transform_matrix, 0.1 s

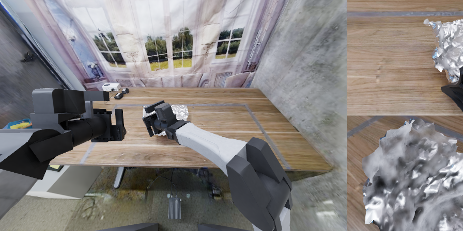R 468 142 94, 59 63 -51, 68 -73 -11, 65. L 339 253 237, 76 2 -64, 1 -100 -2, 74. Camera 109 24 575, 69 2 -73, 1 -100 -1
right matrix: 0.437 0.679 0.590 0.468 0.283 -0.726 0.626 0.142 0.854 -0.106 -0.510 0.094; gripper: 0.065
left matrix: 0.645 0.010 0.764 0.339 -0.005 -1.000 0.018 0.253 0.764 -0.016 -0.645 0.237; gripper: 0.074

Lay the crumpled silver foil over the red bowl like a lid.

right matrix: 0.429 0.679 0.596 0.464 0.282 -0.727 0.626 0.137 0.858 -0.100 -0.503 0.105; gripper: 0.066
left matrix: 0.646 0.010 0.763 0.339 -0.005 -1.000 0.018 0.253 0.763 -0.016 -0.646 0.237
